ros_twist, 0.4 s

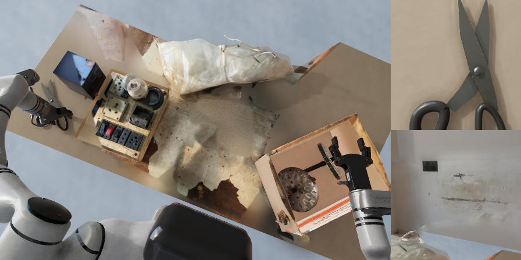R 427 -311 244, 92 29 -26, 30 -95 -1, 64. L 246 574 19, 6 6 -100, 68 -74 0, 57. Camera 124 11 973, 26 10 -96, 35 -94 0

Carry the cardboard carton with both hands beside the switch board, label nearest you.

right_twist: {linear: {x: -0.002, y: 0.027, z: -0.002}, angular: {x: -0.17, y: 0.12, z: 0.14}}
right_gripper: {position: 0.064}
left_twist: {linear: {x: 0.014, y: -0.048, z: 0.113}, angular: {x: -0.01, y: -0.05, z: -0.06}}
left_gripper: {position: 0.064}
